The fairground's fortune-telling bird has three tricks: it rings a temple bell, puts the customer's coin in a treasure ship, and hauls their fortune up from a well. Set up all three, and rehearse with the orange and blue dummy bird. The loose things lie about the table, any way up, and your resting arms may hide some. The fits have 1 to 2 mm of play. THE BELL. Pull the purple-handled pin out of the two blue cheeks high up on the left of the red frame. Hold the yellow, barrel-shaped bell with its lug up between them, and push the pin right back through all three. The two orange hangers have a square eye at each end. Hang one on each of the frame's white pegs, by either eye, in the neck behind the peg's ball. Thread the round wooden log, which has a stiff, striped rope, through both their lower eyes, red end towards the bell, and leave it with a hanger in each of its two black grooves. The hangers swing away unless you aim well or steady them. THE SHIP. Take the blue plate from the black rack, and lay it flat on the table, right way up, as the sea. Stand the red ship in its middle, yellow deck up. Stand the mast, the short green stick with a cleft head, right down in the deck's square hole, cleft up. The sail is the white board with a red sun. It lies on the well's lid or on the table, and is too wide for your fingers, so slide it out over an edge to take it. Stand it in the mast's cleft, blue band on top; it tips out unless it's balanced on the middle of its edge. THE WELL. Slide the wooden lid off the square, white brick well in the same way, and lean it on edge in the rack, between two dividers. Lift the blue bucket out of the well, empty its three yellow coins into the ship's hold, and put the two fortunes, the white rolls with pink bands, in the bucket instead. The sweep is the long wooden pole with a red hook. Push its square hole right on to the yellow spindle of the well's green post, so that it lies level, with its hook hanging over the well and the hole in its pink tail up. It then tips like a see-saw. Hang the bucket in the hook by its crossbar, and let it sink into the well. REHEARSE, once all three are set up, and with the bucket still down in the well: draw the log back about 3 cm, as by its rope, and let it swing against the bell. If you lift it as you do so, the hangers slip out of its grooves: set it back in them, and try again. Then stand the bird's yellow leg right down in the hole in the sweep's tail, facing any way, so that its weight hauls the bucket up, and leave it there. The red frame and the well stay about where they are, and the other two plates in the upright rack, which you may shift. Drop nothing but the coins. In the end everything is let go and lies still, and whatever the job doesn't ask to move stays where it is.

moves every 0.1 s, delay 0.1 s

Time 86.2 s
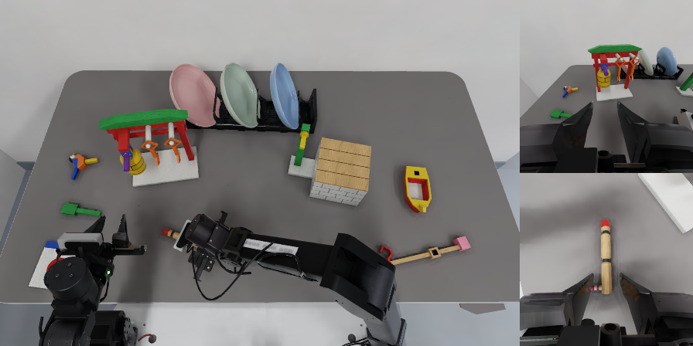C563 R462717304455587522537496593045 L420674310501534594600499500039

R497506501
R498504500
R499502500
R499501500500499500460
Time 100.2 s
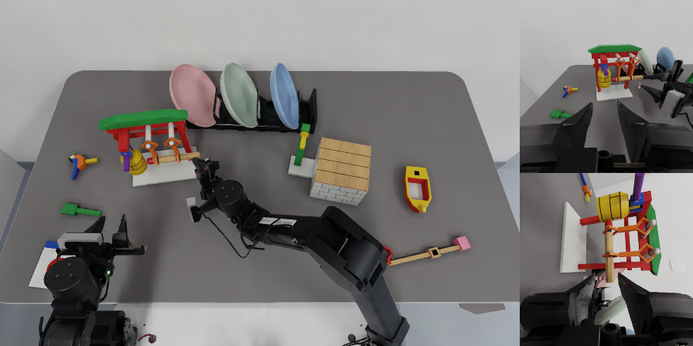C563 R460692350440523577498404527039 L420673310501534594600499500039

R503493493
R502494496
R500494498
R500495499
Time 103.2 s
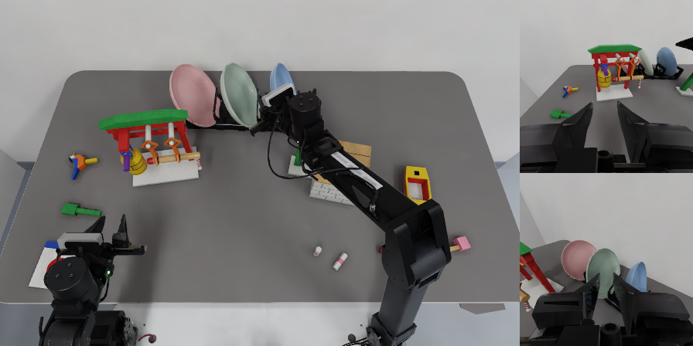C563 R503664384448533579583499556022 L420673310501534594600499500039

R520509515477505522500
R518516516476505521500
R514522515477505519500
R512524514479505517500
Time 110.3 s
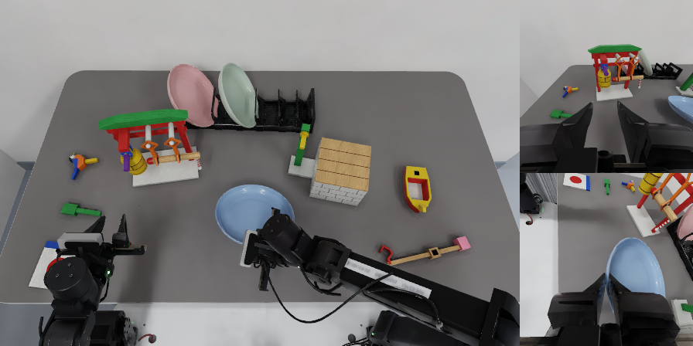C563 R494694295442577526516479597005 L420673310501534594600499500040

R514527480519486496496
R512522487515489498496
R505511496511494500496
R501505501508497501496
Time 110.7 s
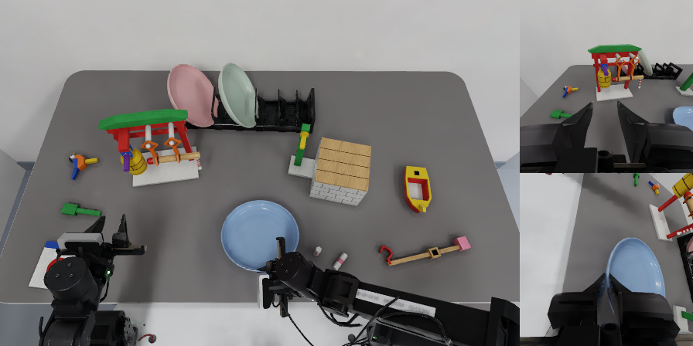C563 R501707285442576529495462592005 L420673310501534594600499500040

R498498504506499502496
R498495505504500502496
R497493505503500502496
R498494505502501502496
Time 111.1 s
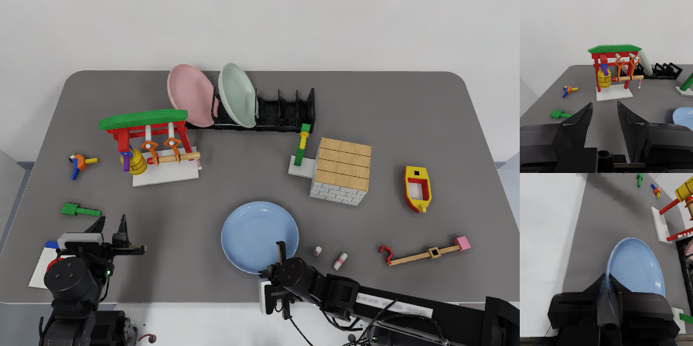C563 R502709285442575530493458591005 L420673310501534594600499500040

R498494505
R498494505502501502496
R498494504
R499496502
R500498501
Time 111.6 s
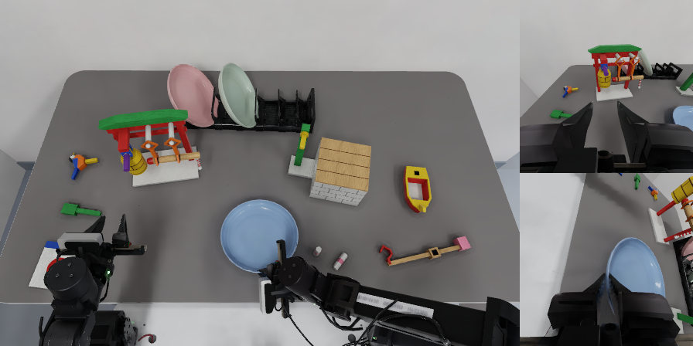C563 R501708285441574532494457590005 L420673310501534594600499500040

hold
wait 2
R500504500
R499508500
R500513500
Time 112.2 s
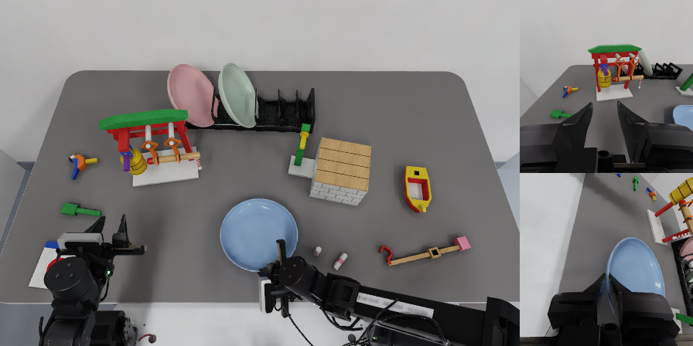C563 R501708286440574532495456590005 L420673310501534594600499500040

R500513500
R499512500
R499507500
R500505500
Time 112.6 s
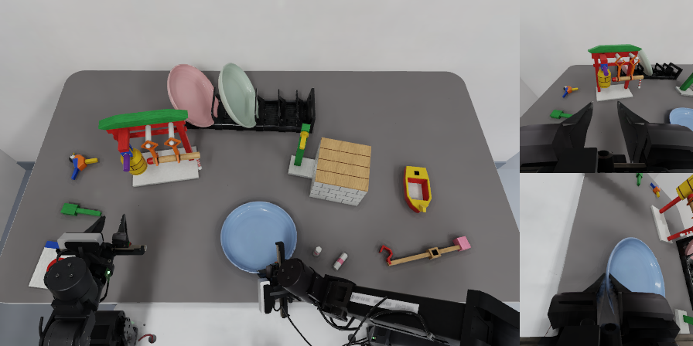C563 R501713286441574532494456590005 L420673310501534594600499500040

R500507499
R500509499
R501509498
R502509497
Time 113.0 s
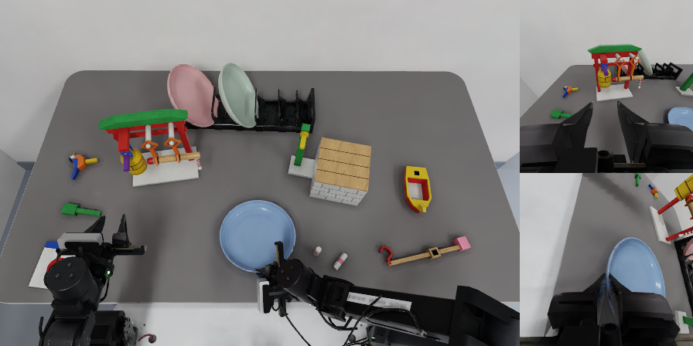C563 R500714287440572534495454589005 L420673310501534594600499500040

R503510496
R504509495
R504509494497499498496
R504508494497499498496
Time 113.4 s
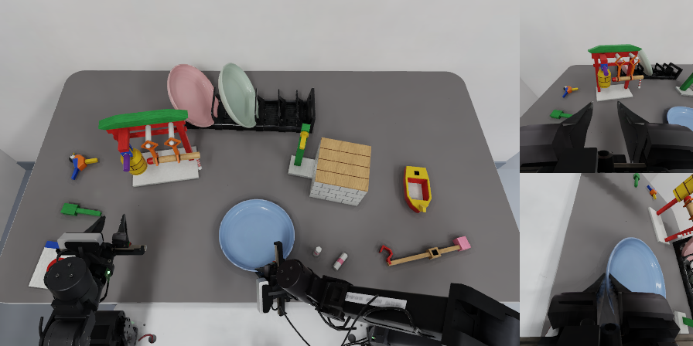C563 R499715287439571535496453588005 L420673310501534594600499500040

R504508494497499498496
R505508494497500498496
R504508494497499498496
R504508494497500497496
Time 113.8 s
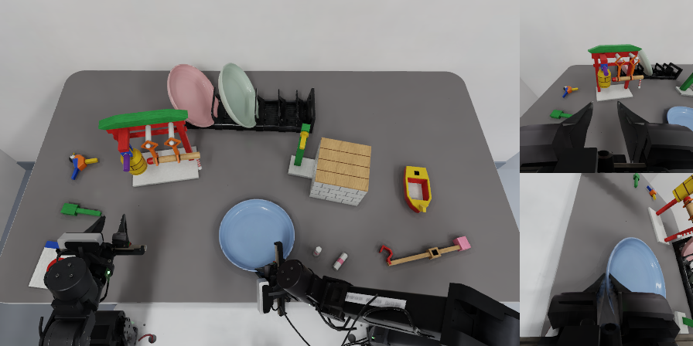C563 R499715287439571535496453588005 L420673310501534594600499500040

R504507494497500497496
R504506495497500498496
R503505496497500499496
R503505496497500499496
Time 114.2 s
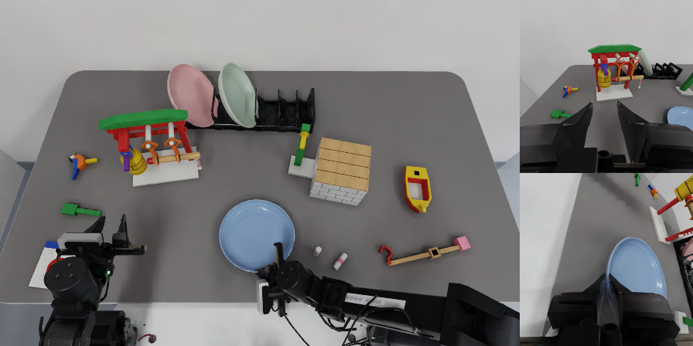C563 R500715287440572535495453588005 L420673310501534594600499500040

R502504496497500499496
R502503497
R501503498
R501502498
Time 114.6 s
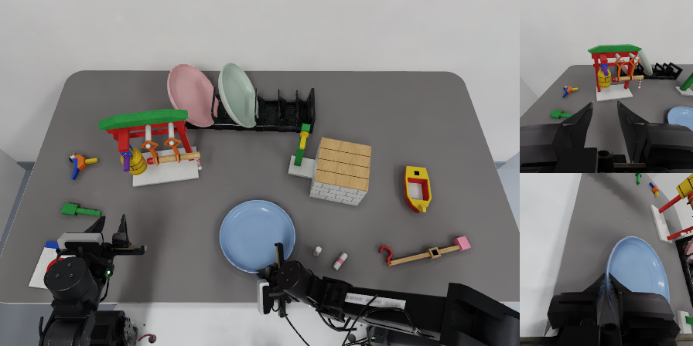C563 R500716287440572534496454589005 L420673310501534594600499500040

R501502498
R501502498
R500501498
hold
R500501499500499500518
R500501499500499500518
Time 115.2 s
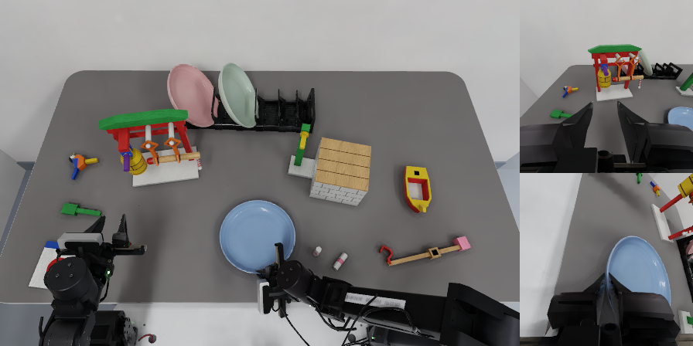C563 R500717286441574532495457590008 L420673310501534594600499500040

R498496505503500501512
R496492508505501502500
R497493507505501501500
R497493508505501501500
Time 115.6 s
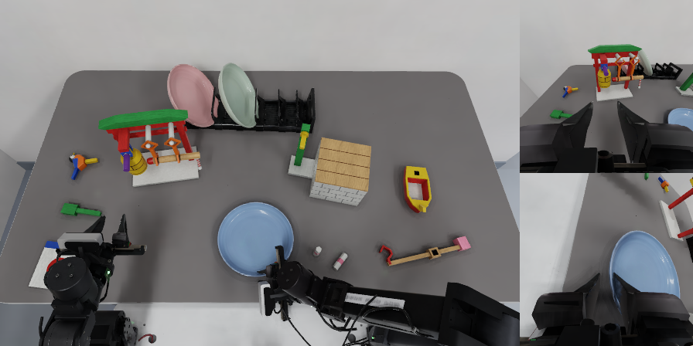C563 R501718284441575529493459591022 L420673310501534594600499500040

R497494507504501501500
R499491505503501502500
R501488503503501502500
R506486498
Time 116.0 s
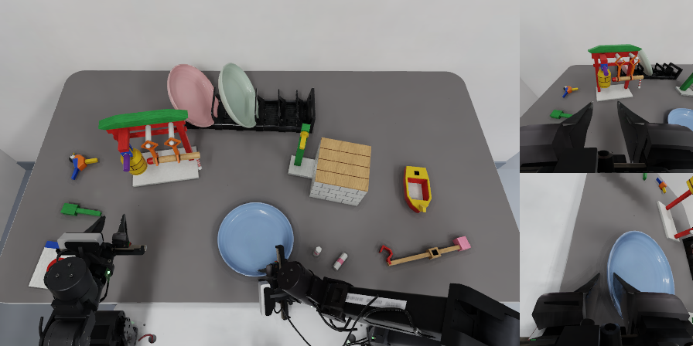C563 R501717285441574532494457590022 L420673310501534594600499500040

R511486495
R512488494
R510491495
R506495497
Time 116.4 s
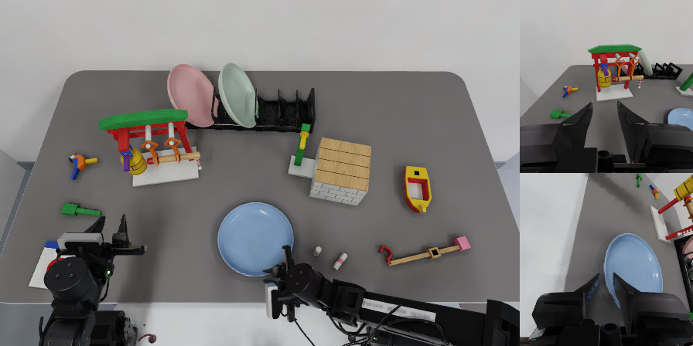C563 R505711283440573533494455589022 L420673310501534594600499500040

R502498500
hold
R499498501
R499498501
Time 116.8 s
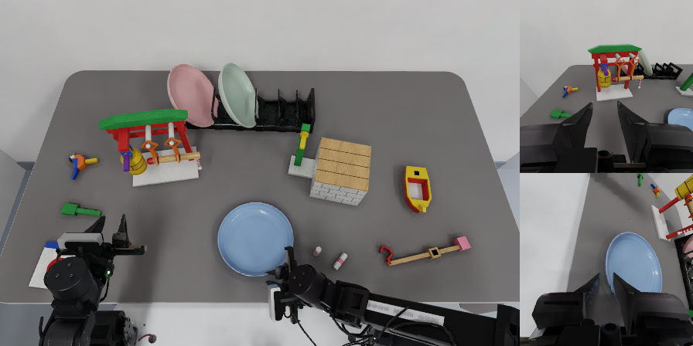C563 R506711283441574532493456589022 L420673310501534594600499500040

R499498501
R499498501
R499498501
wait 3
R509497504498503500540
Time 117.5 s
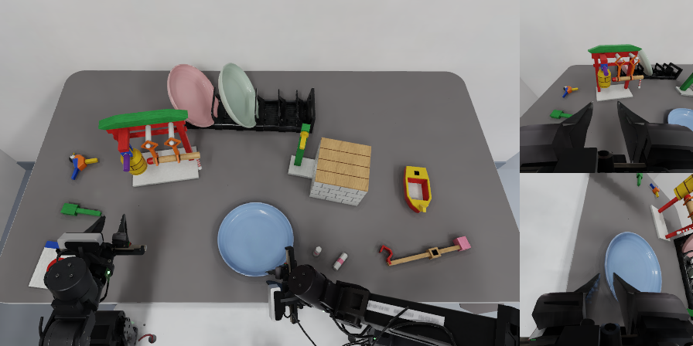C563 R506711283441574533494456589022 L420673310501534594600499500040

R518496508496507500540
R533496510492512498540
R544495511489516497529
R552494512486521497516
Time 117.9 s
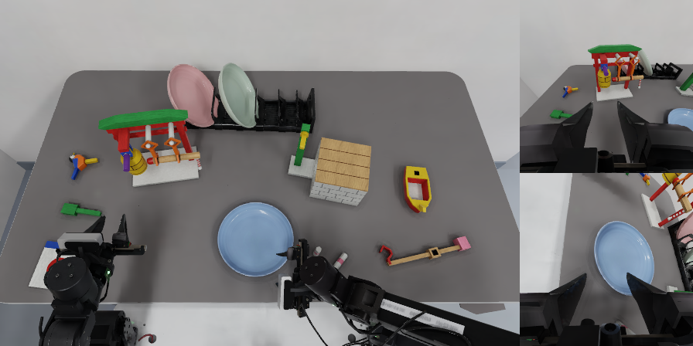C563 R515708288445575537506460591075 L420673310501534594600499500040

R556494512484523498505
R555493513484525498500
R552493513484526498500
R549493516484526499500
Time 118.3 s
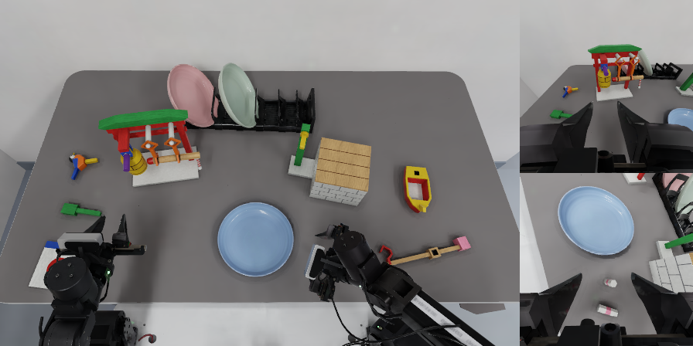C563 R535704296461583540537475589085 L420673310501534594600499500040

R547495519484527500500
R547497521485526500500
R549499523485526499500
R550501523485525499500
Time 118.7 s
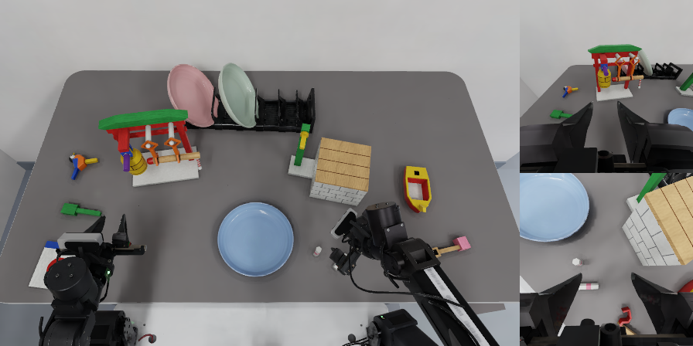C563 R554701307477590536569488572085 L420673310501534594600499500040

R551503523485525500500
R552503523486525500500
R553502523486524500500
R552501524486524500500
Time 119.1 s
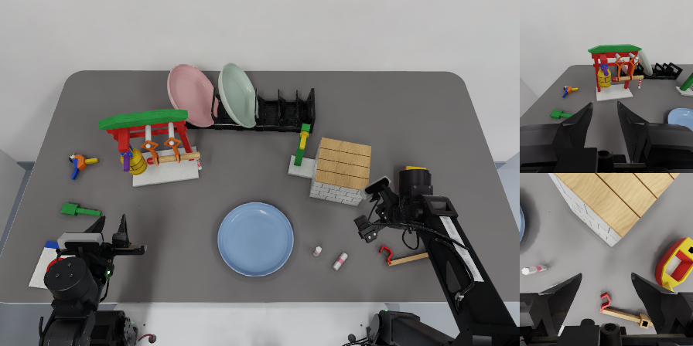C563 R575701319490596525589498545085 L420673310501534594600499500040

R551502525485523501500
R549502526486523501500
R548503527486523501500
R543506524487522500500
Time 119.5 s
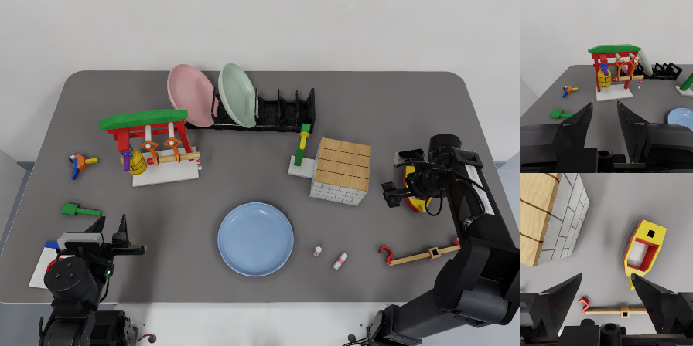C563 R595701333496599512599502515085 L420673310501534594600499500040

R539508521488520500500
R529508514490516501500
R522508508492512501500
R509506500494506501500
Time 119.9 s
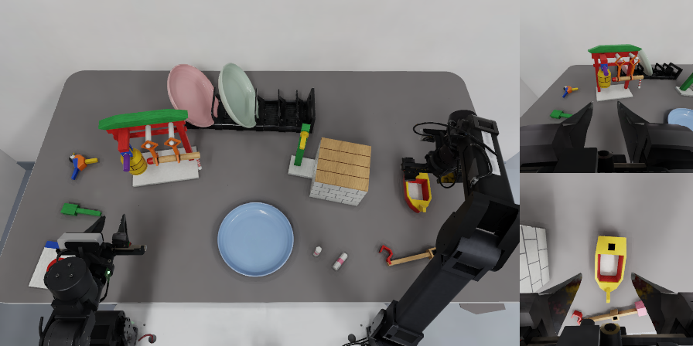C563 R610703344499600503600501491085 L420673310501534594600499500040

R501505495495502501500
R498503495497501501500
R498503496497500501500
R498503496497500501500
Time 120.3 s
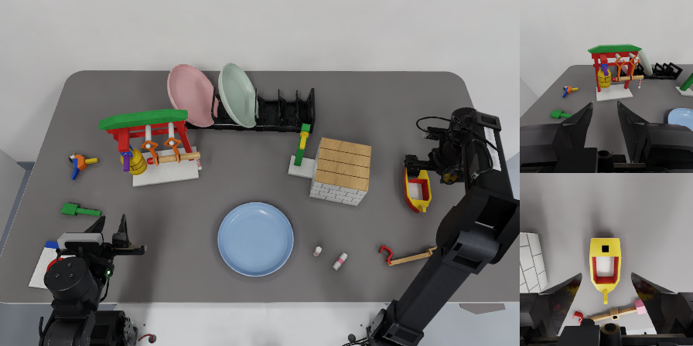C563 R612703345499600501599501487085 L420673310501534594600499500040

R498503496497500501500
R499503496
R500501498
hold
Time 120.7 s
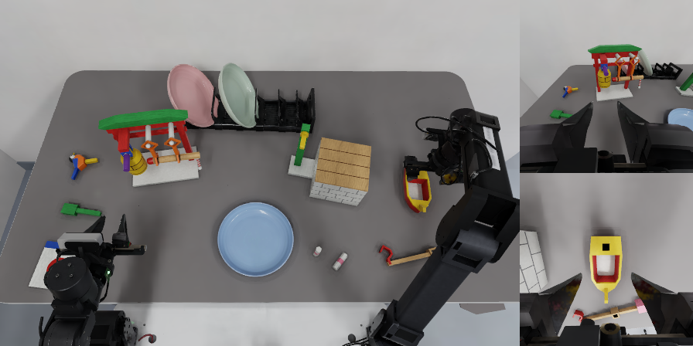C563 R611704344499600499599501487085 L420673310501534594600499500040

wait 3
R500506500
R499512500
R499518500
R499519501
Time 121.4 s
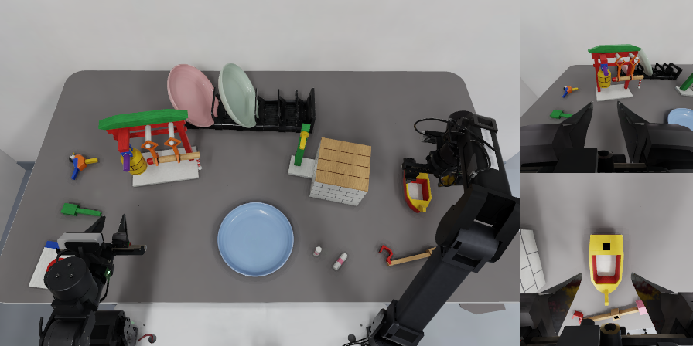C563 R611707343498600497599501487085 L420673310501534594600499500040

R499517502
R499514502
R500511502
R500510502
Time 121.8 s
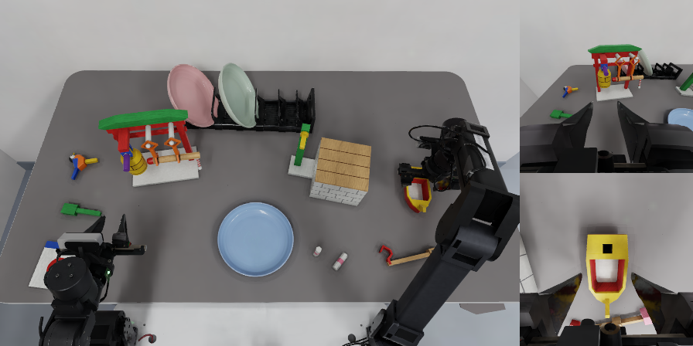C563 R611713343499600497599501487085 L420673310501534594600499500040

R500509502
R499507501
R499507501
R500508501
